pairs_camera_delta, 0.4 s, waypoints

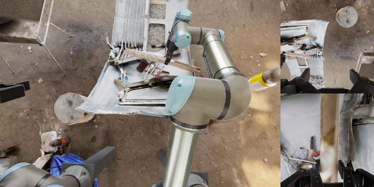R 173 -213 980, -12 55 83, -23 80 -56, 42. L -342 -27 397, 5 -27 96, -100 -8 3, 88. Camera 1715, 0 -21 -98

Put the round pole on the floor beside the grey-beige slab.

R: position x=+133 y=-39 z=-93 rotation rx=+9.9 ry=+1.3 rz=+13.0 grip=-40
